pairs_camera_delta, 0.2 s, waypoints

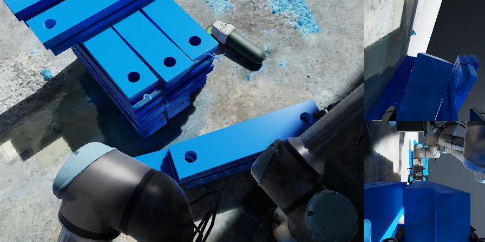R 439 -3 1012, -95 27 -17, 4 -43 -90, 69. L -277 220 950, -22 -88 42, -29 -35 -89, 88. Camera 1100, 0 -42 -91

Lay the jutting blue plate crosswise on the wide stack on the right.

R: position x=+3 y=-2 z=+0 rotation rx=+0.0 ry=-0.1 rz=-0.1 grip=-41 | L: position x=+0 y=+1 z=+4 rotation rx=+0.0 ry=+0.0 rz=+0.4
